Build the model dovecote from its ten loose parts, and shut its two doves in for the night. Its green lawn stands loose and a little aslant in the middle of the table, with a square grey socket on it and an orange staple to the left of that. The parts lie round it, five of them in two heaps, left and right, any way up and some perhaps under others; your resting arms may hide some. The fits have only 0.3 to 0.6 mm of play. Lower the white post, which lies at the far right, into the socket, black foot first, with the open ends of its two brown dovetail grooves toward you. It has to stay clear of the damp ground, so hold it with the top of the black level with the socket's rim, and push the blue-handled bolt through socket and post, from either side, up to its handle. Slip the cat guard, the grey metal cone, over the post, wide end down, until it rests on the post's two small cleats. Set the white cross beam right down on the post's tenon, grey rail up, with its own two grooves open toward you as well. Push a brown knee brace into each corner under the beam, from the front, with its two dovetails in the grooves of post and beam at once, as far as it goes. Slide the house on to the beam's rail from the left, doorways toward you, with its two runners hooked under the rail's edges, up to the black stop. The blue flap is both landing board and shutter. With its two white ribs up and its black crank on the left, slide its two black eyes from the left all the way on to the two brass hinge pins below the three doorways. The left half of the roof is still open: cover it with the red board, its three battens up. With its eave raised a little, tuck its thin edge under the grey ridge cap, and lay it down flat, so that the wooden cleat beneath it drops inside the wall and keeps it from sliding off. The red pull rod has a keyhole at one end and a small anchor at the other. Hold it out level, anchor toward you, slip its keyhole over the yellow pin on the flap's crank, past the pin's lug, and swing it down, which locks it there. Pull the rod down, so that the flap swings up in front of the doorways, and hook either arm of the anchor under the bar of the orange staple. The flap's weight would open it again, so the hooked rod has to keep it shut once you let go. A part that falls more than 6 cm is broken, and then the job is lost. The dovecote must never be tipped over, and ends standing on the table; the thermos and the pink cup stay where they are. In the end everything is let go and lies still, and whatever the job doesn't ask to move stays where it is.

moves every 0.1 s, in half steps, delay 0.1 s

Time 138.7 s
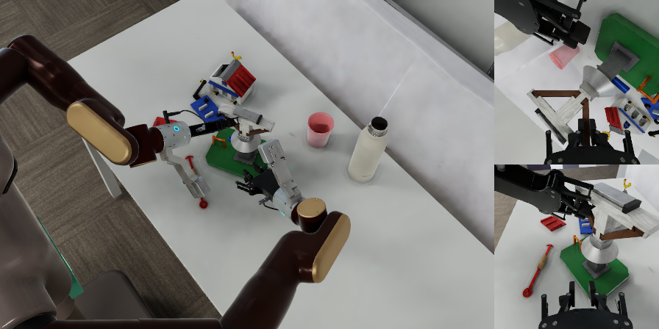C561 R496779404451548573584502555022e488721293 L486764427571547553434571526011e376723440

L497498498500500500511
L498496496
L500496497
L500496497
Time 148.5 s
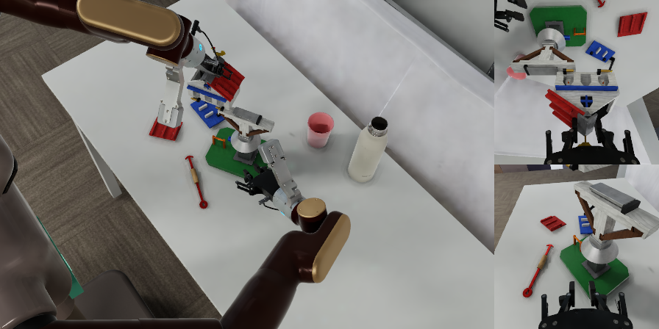C561 R496779404451548573584502555022e488721293 L476729435521588543409502541026e385658425

L505500491
L501496496
L506498492
L512500492501498498490e511480470
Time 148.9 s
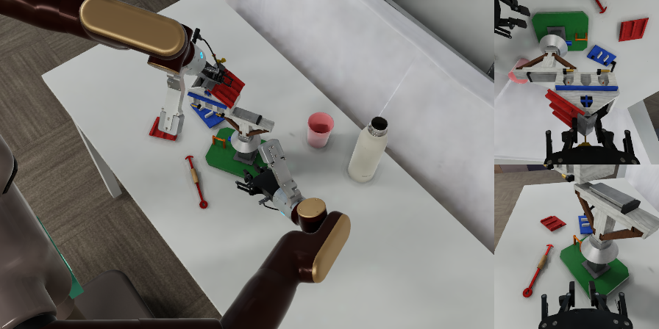C561 R496779404451548573584502555022e488721293 L476730434521587545409501541026e387655421

L515504491e513478467
L509494502
L506494502
L504494501
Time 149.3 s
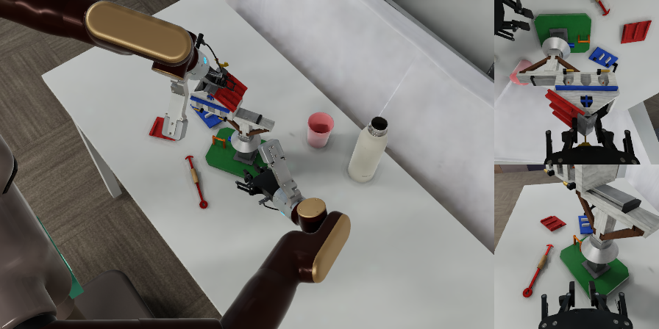C561 R496779404451548573584502555022e488721293 L477732432520587545408501540026e388653418

L504494501
L504494501
L504494501
L503494500
L503496500
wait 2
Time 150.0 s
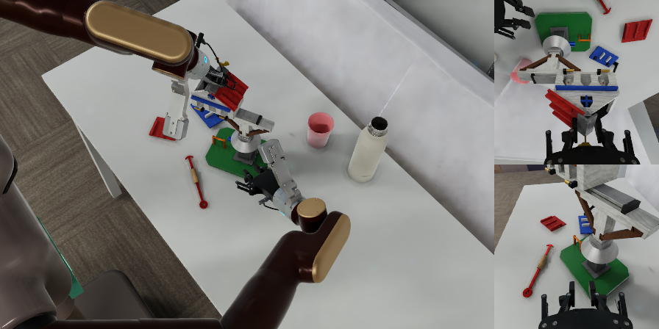C561 R496779404451548573584502555022e488721293 L478731432521587545408501540026e389653417

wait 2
L502500497
L505502497
L507504495
L505506494
L505504494
L507504495
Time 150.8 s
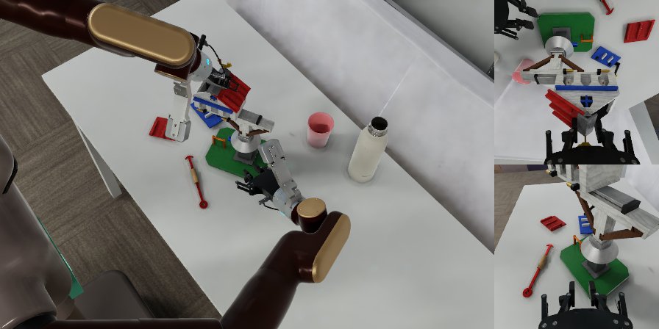C561 R496779404451548573584502555022e488721293 L479732431521587545408502540026e390653416

L505502497
L504502498
L504502498
L504502498
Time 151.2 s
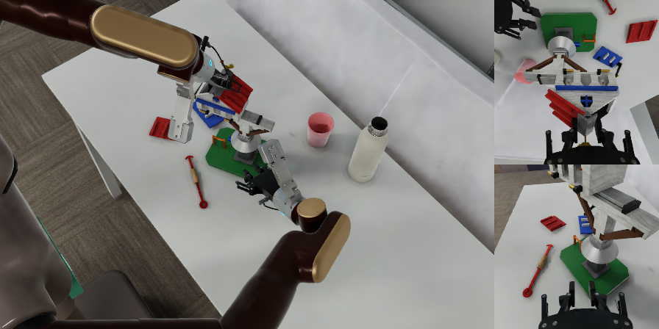C561 R496779404451548573584502555022e488721293 L481732431521587545408502540026e391654416

L504502498
L504502498
L507502495
L511502493
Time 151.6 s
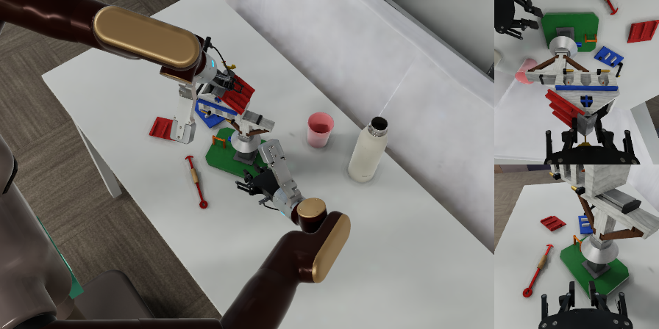C561 R496779404451548573584502555022e488721293 L482732430521587545408502540026e392654415

L512502494
L512500494
L508500496
L508502496
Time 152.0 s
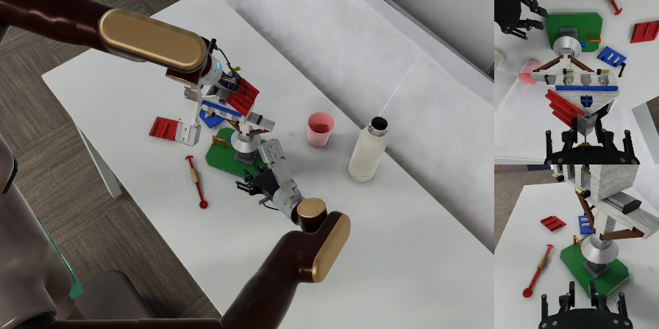C561 R496779404451548573584502555022e488721293 L484732429521587545408502540026e394655414

L511502496
L509502495
L509502495
L511502493
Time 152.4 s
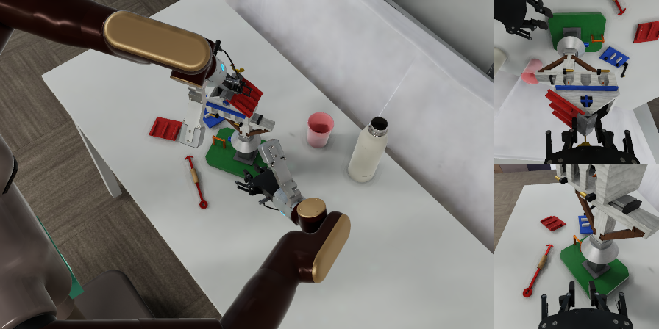C561 R496779404451548573584502555022e488721293 L486732428521587545408502540026e396656413

L509502495
L511502496
L511502496
L509502495
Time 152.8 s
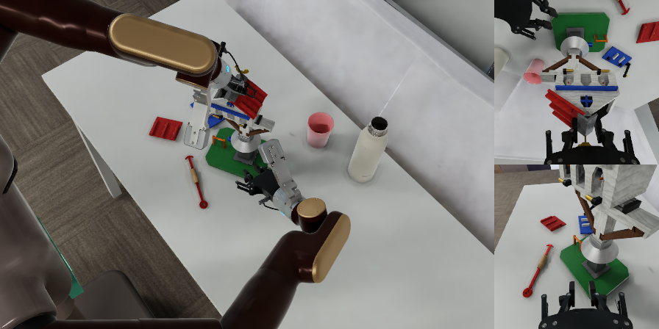C561 R496779404451548573584502555022e488721293 L489732427521587545408502540026e398657411

L508502496
L511502496
L509502495
L509502495
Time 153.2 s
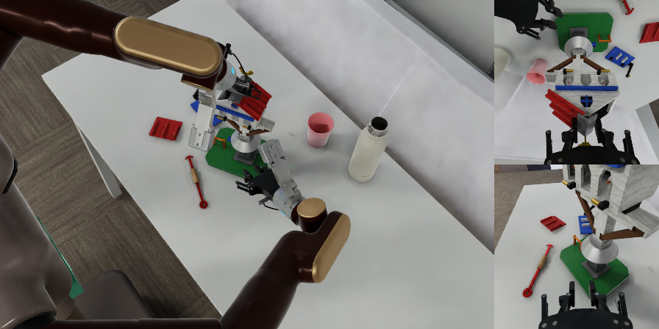C561 R496779404451548573584502555022e488721293 L491732426521587545408502540026e400658410

L509502495
L509502495
L509502495
L511502496
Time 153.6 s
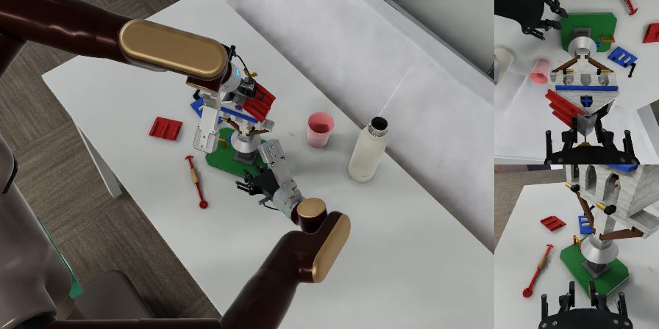C561 R496779404451548573584502555022e488721293 L493732425521587545408502540026e402659409

L508502496
hold
hold
hold
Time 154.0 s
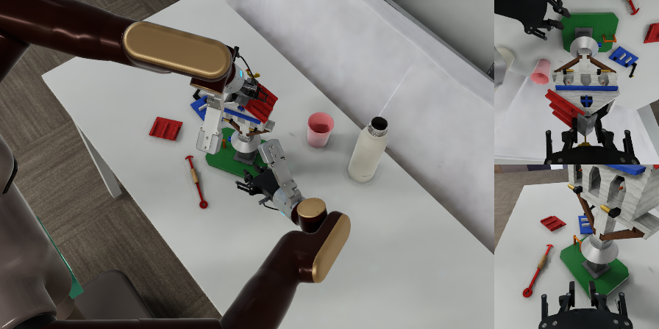C561 R496779404451548573584502555022e488721293 L494732425521587545408501540026e403660408

hold
L501500498498500499514
L500500497498500499513
L498500499500500500511
L496500502
hold
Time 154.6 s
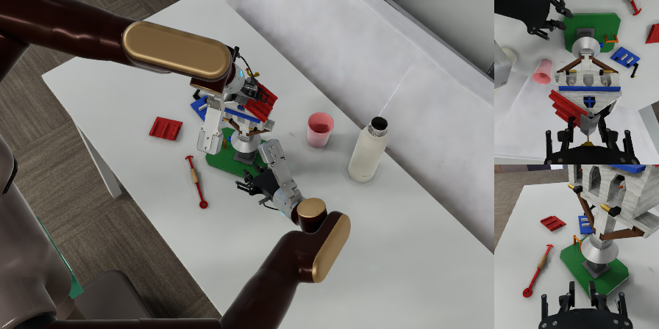C561 R496779404451548573584502555022e488721293 L495732424522587545408502540038e403660408

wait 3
L497490495
L495478491
L493468487
L491466483
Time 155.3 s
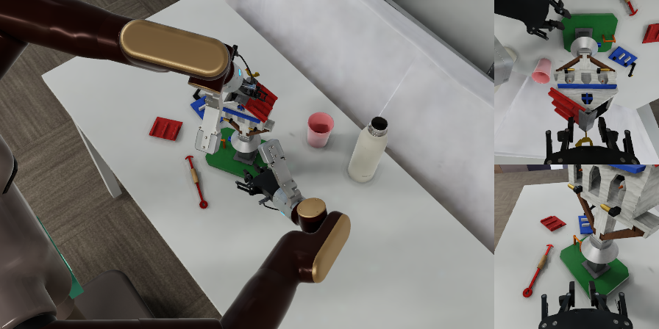C561 R496779404451548573584502555022e488721293 L493728423521587545408502539038e402658408

L484468495
L477474510
L464486533500504500513
L454496545500506500513e450474531
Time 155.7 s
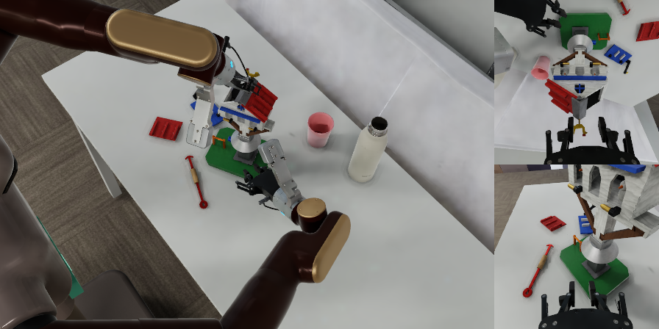C561 R496779404451548573584502555022e488721293 L488723425522587545409502541043e397654409

L468500534500502500508e468480515
L472514532500504500500
L468528541499510502500
L466528542500508503500
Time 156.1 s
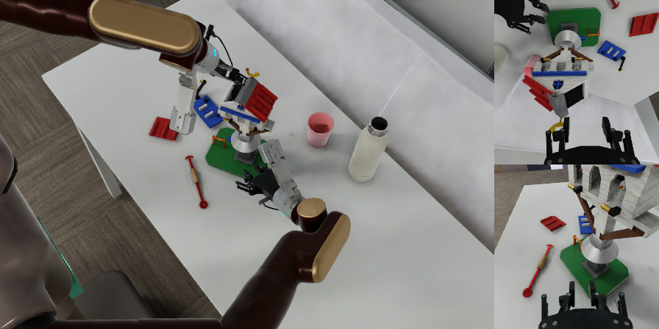C561 R496779404451548573584502555022e488721293 L481726433523587543410502544050e389652415

L473534534499510502500
L473546537498514503500
L472548539498512503500
L472552532498514503500
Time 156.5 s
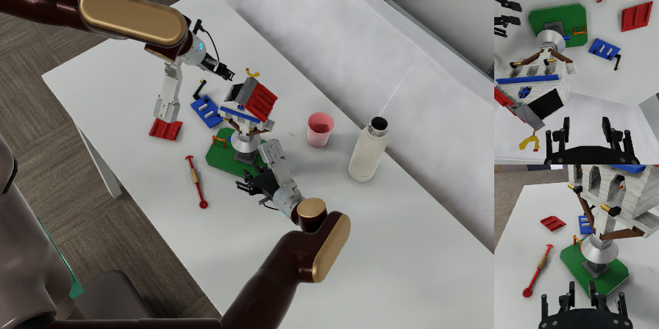C561 R496779404451548573584502555022e488721293 L476734441526588541414501552050e383654423

L472556532498516503500e469540552
L471562536498516503500e468552559
L483544515496510502500
L486544512496510502500
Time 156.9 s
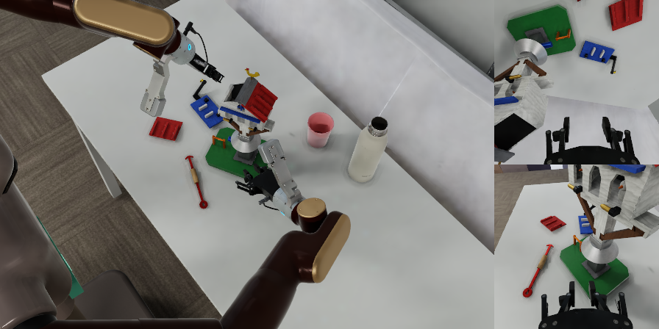C561 R496779404451548573584502555022e488721293 L471744448528588537420500560050e377661431

L485554522499514502500
L478562528498512503500e478554541
L482564519498512503500e481562541
L487570513496512502500
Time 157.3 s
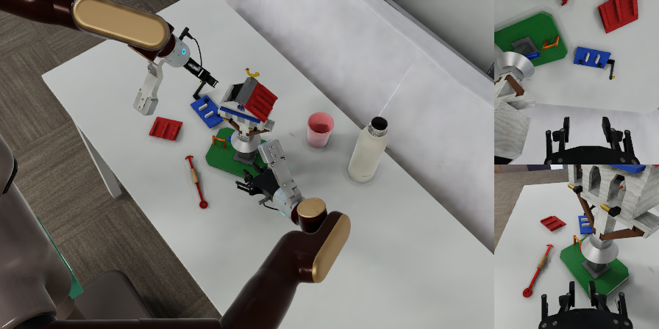C561 R496779404451548573584502555022e488721293 L468754453531589534426500567050e374667437

L490574510496514502500
L490548510498508503500
L491548508498506503500e494544518
L497560510500508500500e494556521
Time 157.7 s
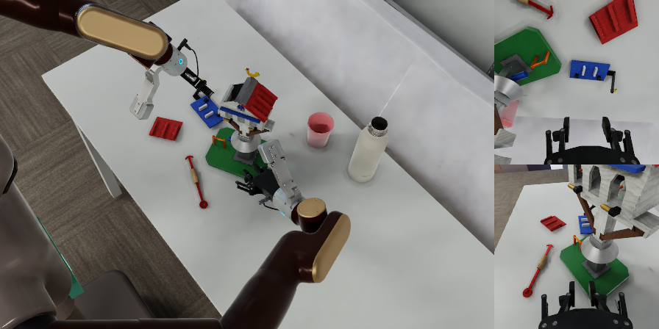C561 R496779404451548573584502555022e488721293 L467765455533589531432500573050e373675440

L491574508496508502500
L495570506496510502500
L496562512499508502500
L493558509500506503500
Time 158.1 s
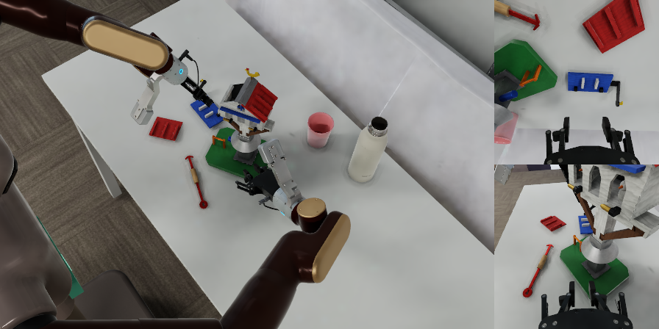C561 R496779404451548573584502555022e488721293 L466779457534590527437501577050e373683443

L494546508499506502500e498538509
L498524503e494532508
L499520502
L503520502500502500500
